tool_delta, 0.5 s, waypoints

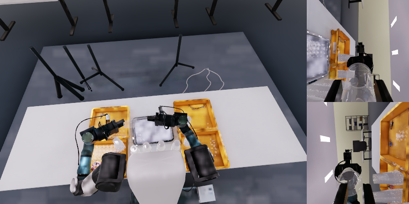R -57 1064 508, -99 3 14, 2 100 -5, 21. L -241 1031 461, 83 15 54, 16 -99 3, 47. Camera 1334, -2 85 52, 100 2 0

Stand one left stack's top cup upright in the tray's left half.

R500495514507501501499 L505506509492507496496
